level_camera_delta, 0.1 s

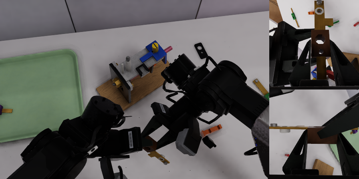R 32 729 154, -72 47 -52, -68 -61 39, 40. L 22 721 150, 74 67 11, -67 74 -3, 26. Camera 912, 0 93 36, 100 0 0

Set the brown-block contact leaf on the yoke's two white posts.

R500500500500500500514 L500500500500500500474
